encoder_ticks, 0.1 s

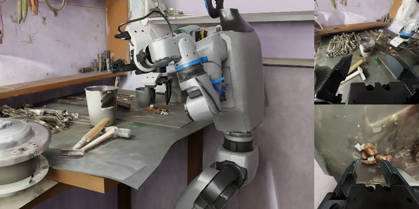R joints -102 -28 84 -5 45 72 49, 252 -26 40, -2 -2 -100, 99 14 -2, 47. L joints 15 44 91 -45 -38 82 -77, 166 269 191, 88 -39 -27, -39 -92 7, 82. Camera -367 951 272, 53 -82 -21, -84 -54 -1
892,1729,2999,1992,2555,2871,2611,47,2222,2553,3088,1532,1615,2976,1169,82

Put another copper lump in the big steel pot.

890,1729,2994,1992,2554,2864,2613,48,2222,2553,3088,1532,1615,2976,1169,82
